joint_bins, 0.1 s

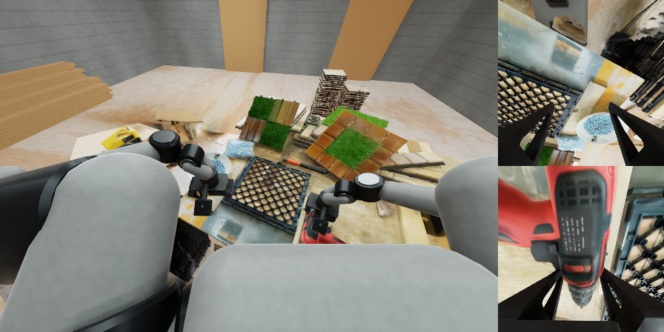R joints -21 78 -52 -130 -50 -16 -63, 336 -208 30, 0 0 -100, 46 89 0, 57. L joints -21 79 -28 -139 -34 -48 -78, 346 179 148, 0 0 -100, 2 100 0, 89. Torso joints 640. Base. Camera 68 62 597, 69 0 -72, 0 -100 0

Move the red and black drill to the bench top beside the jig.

129 129 128 128 128 128 127 45 128 128 128 128 128 128 128 253 128 128 128 128
